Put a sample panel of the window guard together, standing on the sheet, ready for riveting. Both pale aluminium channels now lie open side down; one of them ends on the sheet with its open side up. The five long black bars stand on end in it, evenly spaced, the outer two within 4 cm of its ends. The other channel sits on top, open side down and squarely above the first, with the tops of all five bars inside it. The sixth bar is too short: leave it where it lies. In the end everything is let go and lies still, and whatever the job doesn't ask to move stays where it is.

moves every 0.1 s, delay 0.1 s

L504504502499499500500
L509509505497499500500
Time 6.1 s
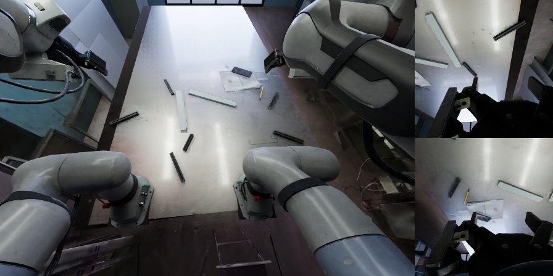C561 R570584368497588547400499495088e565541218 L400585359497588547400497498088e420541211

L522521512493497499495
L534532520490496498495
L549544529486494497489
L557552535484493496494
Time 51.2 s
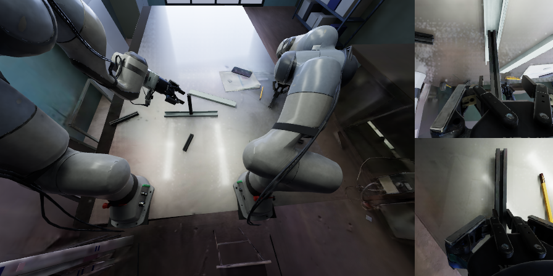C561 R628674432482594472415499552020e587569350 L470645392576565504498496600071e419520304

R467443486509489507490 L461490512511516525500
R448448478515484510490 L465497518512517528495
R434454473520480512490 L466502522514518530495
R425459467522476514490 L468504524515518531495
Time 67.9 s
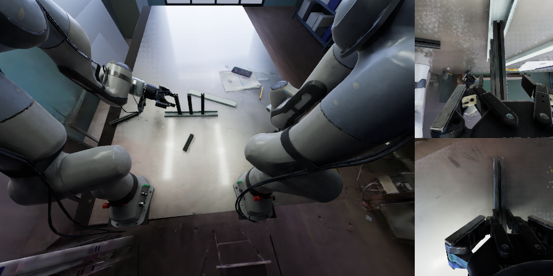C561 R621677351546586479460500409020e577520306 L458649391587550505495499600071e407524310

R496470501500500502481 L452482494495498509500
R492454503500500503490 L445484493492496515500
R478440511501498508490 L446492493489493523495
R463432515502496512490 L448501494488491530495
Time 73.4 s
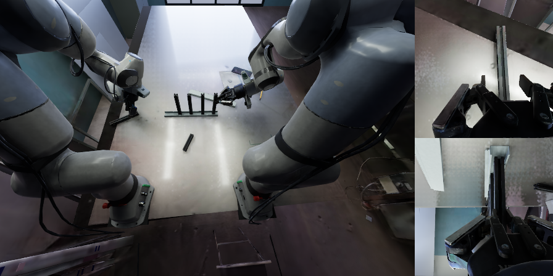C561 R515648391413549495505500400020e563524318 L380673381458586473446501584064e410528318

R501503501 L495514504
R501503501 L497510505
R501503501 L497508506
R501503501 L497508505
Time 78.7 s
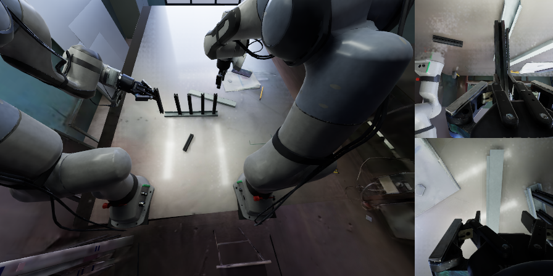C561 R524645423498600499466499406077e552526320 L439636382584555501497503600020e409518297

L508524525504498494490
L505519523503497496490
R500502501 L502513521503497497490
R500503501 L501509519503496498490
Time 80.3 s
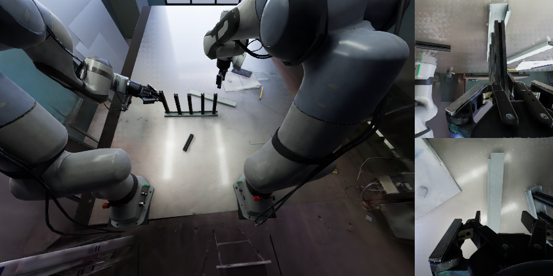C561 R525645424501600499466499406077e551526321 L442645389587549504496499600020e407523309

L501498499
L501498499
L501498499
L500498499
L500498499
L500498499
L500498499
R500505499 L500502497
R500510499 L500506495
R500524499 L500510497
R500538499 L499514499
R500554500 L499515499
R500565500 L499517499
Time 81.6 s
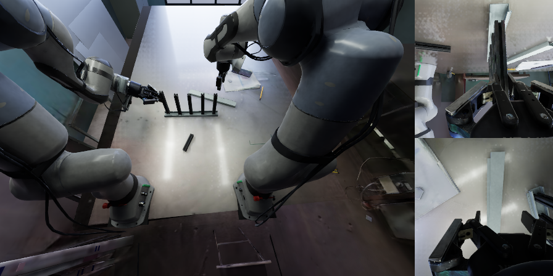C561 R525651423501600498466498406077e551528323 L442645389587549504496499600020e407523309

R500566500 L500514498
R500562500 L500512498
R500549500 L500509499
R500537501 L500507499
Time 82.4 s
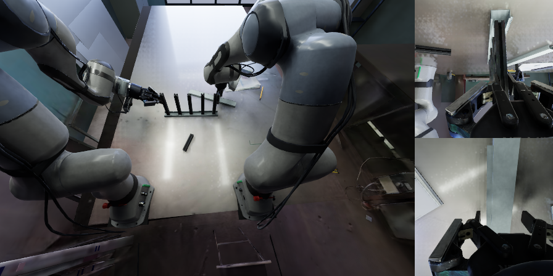C561 R525677422500600497466498406077e548538335 L442649389587549504496499600020e406525311

R500501503 L500503500
R500501503
R500501503
R500501503 L500498501
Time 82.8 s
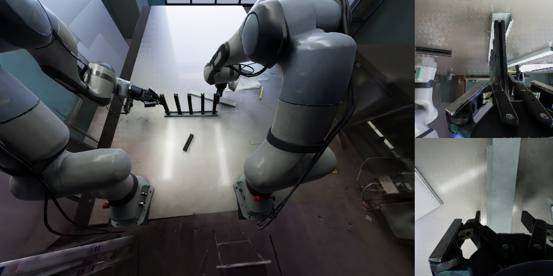C561 R525677422500600498466498406077e548538335 L442650388587549504496499600020e406525312

R500502502 L500498501
R500502501 L500498501
R500502501 L500498501
L500498501
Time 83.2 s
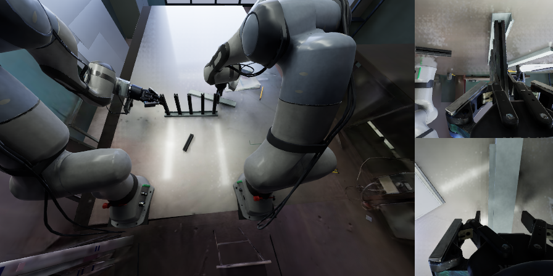C561 R525677423501600499467499406077e548538335 L442650388587549504496499600020e406525312

hold
hold
hold
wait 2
R499500500500500500460 L500499499499500499540
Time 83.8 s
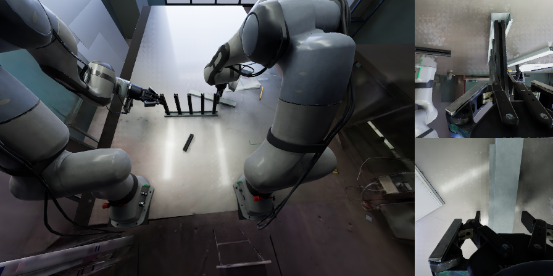C561 R525678423501600499466499406077e548538335 L441650389587549504496499600020e406525312

R499500500500500500460 L500499499499500499540
R500500500500500500460 L500499499499500499540
R500500500500500500460 L500499499499500499539
R500500500500500500460 L496497499499500499527
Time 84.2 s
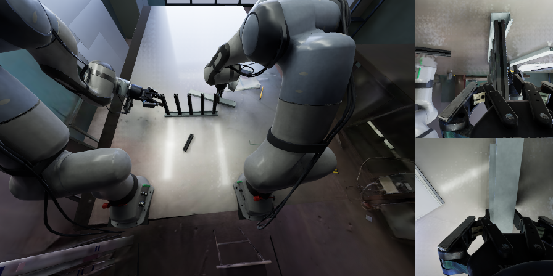C561 R525678423500600499466499406045e548538335 L441650389587549504496499600050e406525312

R500500500500500500460 L492494499499500499514
R500494500500500500460 L481488498
R500488500 L471483497
R500470499 L457476492499501499509
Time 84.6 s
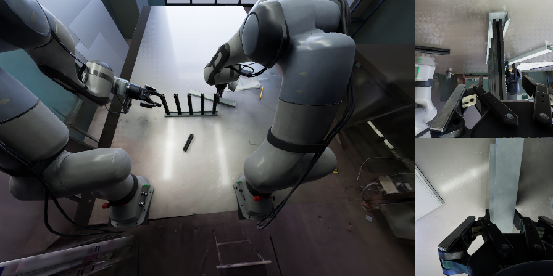C561 R525678423500600499466499406045e548537334 L438647390588547506494498600071e405525311

R501454497 L448471487498502498509
R501432489499498500490 L446471483498502495516
R502416482499496499490 L448472481498502493508
R503406473499494499490 L461481482497503493508
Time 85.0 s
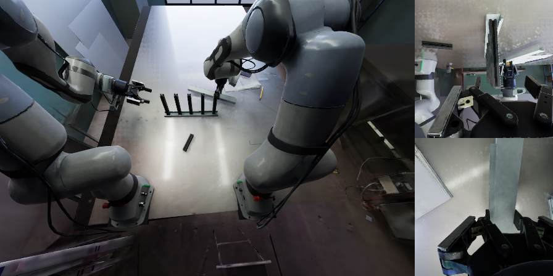C561 R524665425500600500467500406045e550533329 L424638388591541508492497600088e401524309

R503404465499491500490 L472489484497503495500
R504406459499489500490 L485498488498504498500
R505410456499488500490 L493505491498505500500
R502416455499488501490 L497508492498505501500
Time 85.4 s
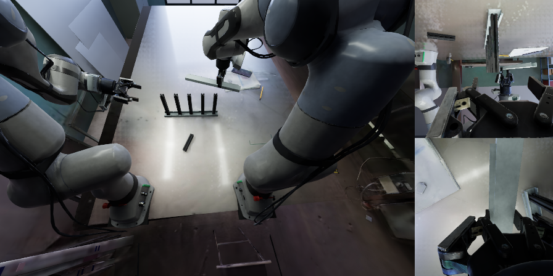C561 R524637419502600500473500404045e552523314 L417633386593536509491498600088e398524307

R498421455499488501490 L497509492498505501500
R484440454499487502490 L497509492498505501500
R470457453499486502490 L497509492498505502500
R450483450499485503490 L497508494498504501500
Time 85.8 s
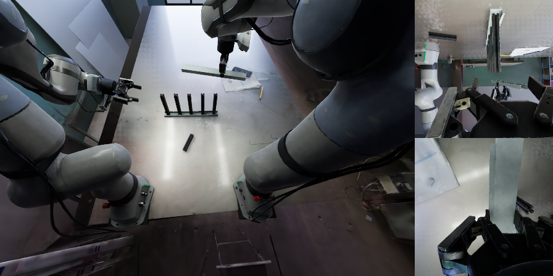C561 R522615410503600501482501402045e554517300 L417634385593536507493499600088e397525308

R435501447498485503490 L497505497
R428513448497485503490 L498503498
R427518451498486503490
R440522463498490504490
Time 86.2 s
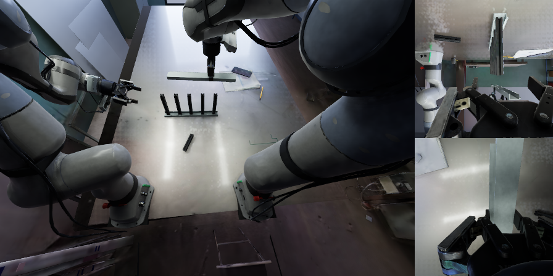C561 R505616399504600500496501400045e553516294 L416635384593537505495500600088e397525309

R454526473499493504490 L502499500
R472529486498496504490 L502498500
R485532495498498504490
R492528499498500503490
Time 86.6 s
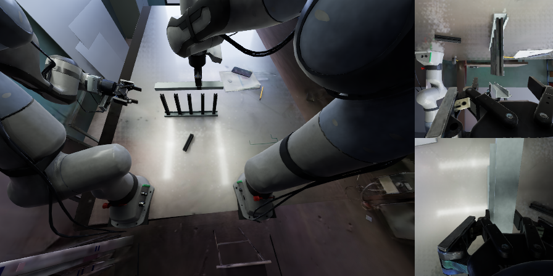C561 R492625392503600501504501400045e550516296 L417635384593537504496500600088e397526310

R494522499498500503490
R496514497
R497507497 Le497498494
R498502496 Le497498494
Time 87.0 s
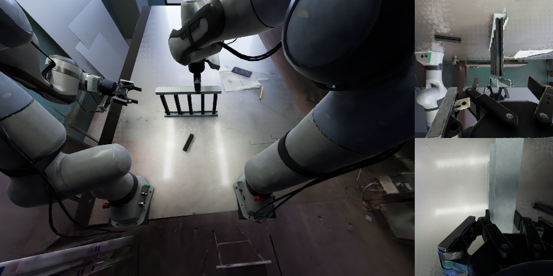C561 R491631393502600499504499400045e549517300 L417635384593537504496500600088e397526310

R499499496
R499499495
R499499495
R499499495
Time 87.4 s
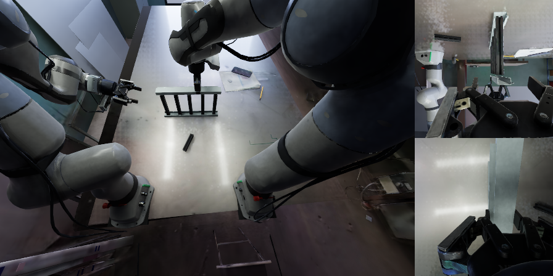C561 R491631393502600499504499400045e549518300 L417635384593536504496500600088e396526309

R499499495
R498499495
R498498494 L501502499
R497498495 L501501498
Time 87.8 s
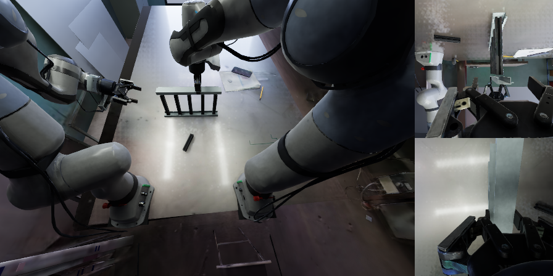C561 R491632393502600499503499400045e549518300 L417635385593537504496499600088e396525309

R499497496 L501501498
R500497497
R501498499
hold
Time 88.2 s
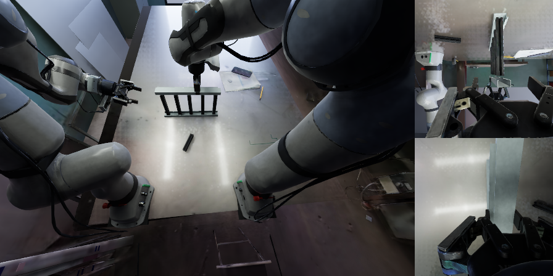C561 R490631392501600499503499400045e549517299 L417635384593537504496500600088e396525309

hold
hold
hold
hold
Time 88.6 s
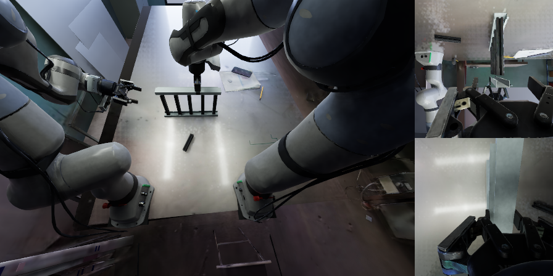C561 R491631392501600499504499400045e549517299 L417635384593537504495500600088e396525309

R500501500
R500502500
R499504500501499500490
R499506500
R499506500
R499506500
R499504501
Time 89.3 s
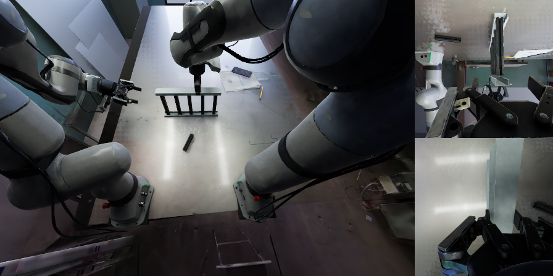C561 R491632392500600500504500400045e549517299 L417635384593537504495500600088e396525309

R499503501
R499502501
R499502501
R499502501
R499502502
R499502501
R499501501
R499502501
R499501501
R499501501
R499501502
R499501502
R500501502
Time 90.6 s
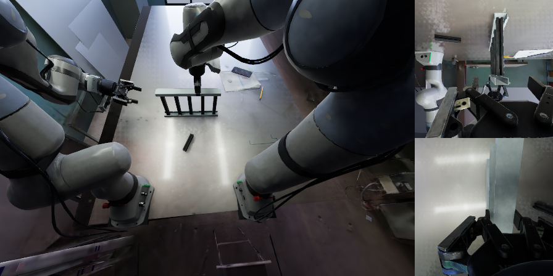C561 R491633392500600500505500400045e549517299 L417635384593537504495500600088e396525309

hold
R500499502
R500499502
R500499502
R501501503499500499490
R501503504
R501506503
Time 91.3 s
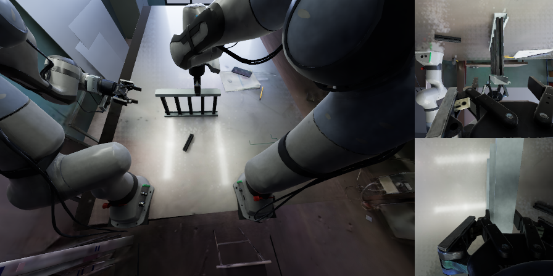C561 R490633392500600500505500400045e549517300 L417635384593537504495500600088e396525309

R501508503
R501509503
R501509503
R501508502
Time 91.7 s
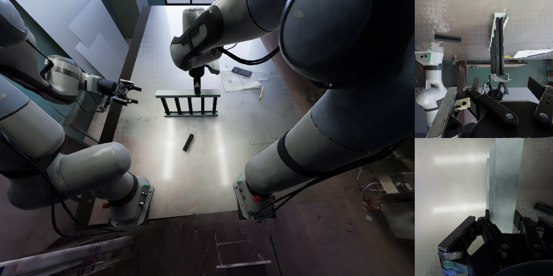C561 R490636392501600499505499400045e548518301 L417635384593537504495500600088e396525309

R502507500
R502505500
R502503499
R503502499
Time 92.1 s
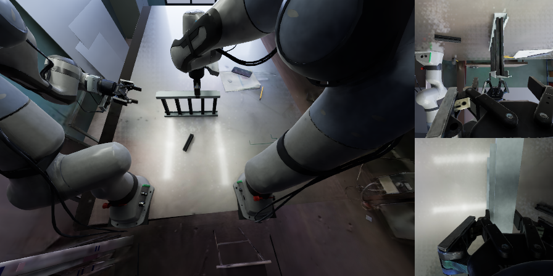C561 R490637392501600499506499400045e548518302 L417635384593537504495500600088e396525309

R503501499
R503501499
R503501499
R502501499
R502501499
R502501498
R502500499
R502500499
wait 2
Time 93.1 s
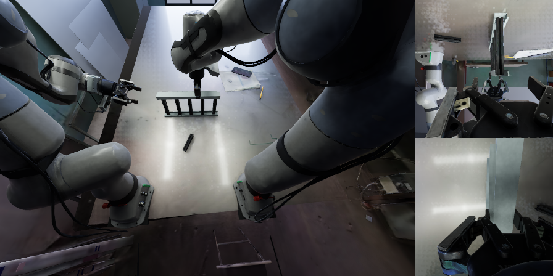C561 R490638392501600499505499400045e548518302 L417635384593537504495500600088e396525309

hold
hold
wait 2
R500498499499500500540
R500498499499500500540
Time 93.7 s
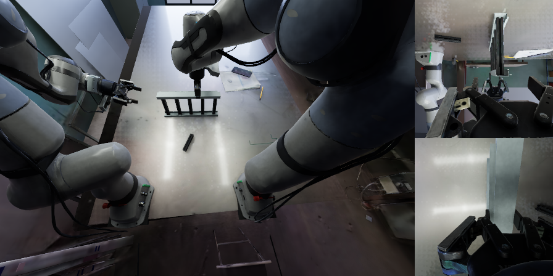C561 R491638392501600499505499400045e548518302 L417635384593537504495500600088e396525309

R500498499499500500540
R500498499499500500535
R500495499499500500522
R500491499499500500509
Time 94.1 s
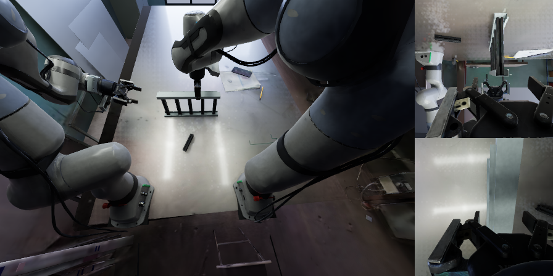C561 R491638392501600499505499400084e548518302 L417635384593537504495500600088e396525309

R500481499
R499471499
R498460499
R498453499
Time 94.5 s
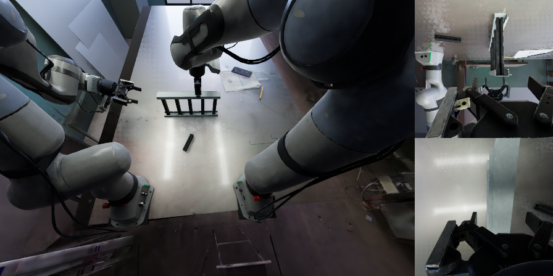C561 R491631392502600499505499400088e549517299 L417635384593537504495500600088e396525309

R497453499
R496457499
R495469498
R494479498497500502500
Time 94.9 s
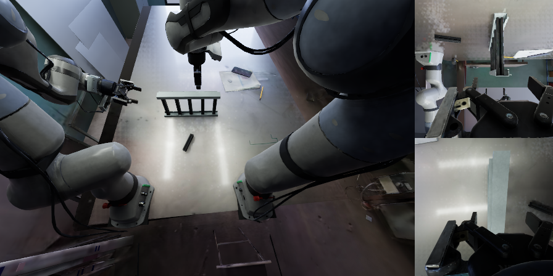C561 R492618393503600501504501400088e550516294 L417635384593537504495500600088e396525309

R494490498497499503500
R493496498497499503500
R493499498497499503500
R493500498497499503500
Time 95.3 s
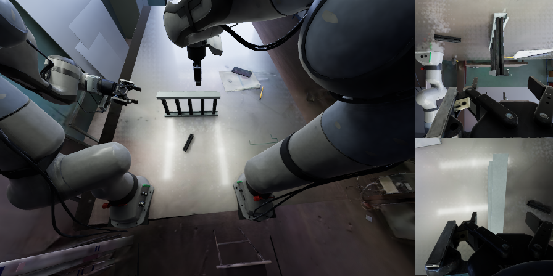C561 R492615393503600501504501400088e551516293 L417635384593537504495500600088e396525309

R494500498497499503500
R494500498497499503500
R494500498497499503500
R495500500497499502500
R497500501
R498501502
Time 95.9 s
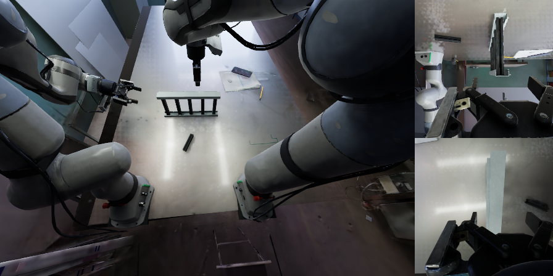C561 R491615392501600499504499400088e551516293 L417635384593537504495500600088e396525309

R498502502
R498503502
R499503502
R499502501
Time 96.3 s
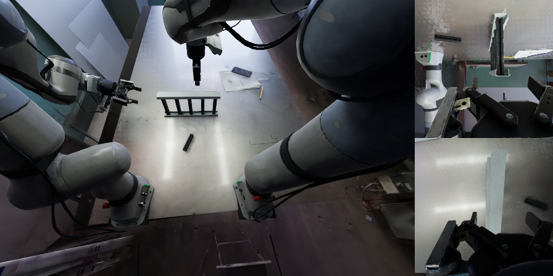C561 R491615392501600498505498400088e551516294 L417635384593537504495500600088e396525309

hold
hold
hold
hold
